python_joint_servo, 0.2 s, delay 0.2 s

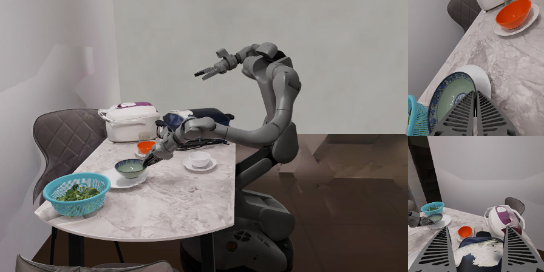R joints -121 -8 139 -168 141 -69 -1, 264 -319 403, 94 3 -35, 2 -100 -2, 119. L joints 42 33 26 -93 19 20 -57, 686 86 81, 54 -52 -66, -83 -19 -53, 4. Camera 964 1688 810, -32 -88 -34, -94 34 0
right.servo_j([-2.107, -0.145, 2.431, -2.927, 2.464, -1.207, -0.014])
right.gripper.move(0.119)
left.servo_j([0.726, 0.574, 0.460, -1.627, 0.334, 0.341, -0.989])
left.gripper.move(0.004)

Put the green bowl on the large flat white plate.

left.servo_j([0.573, 0.513, 0.527, -1.307, 0.302, 0.073, -0.997])
left.gripper.move(0.000)
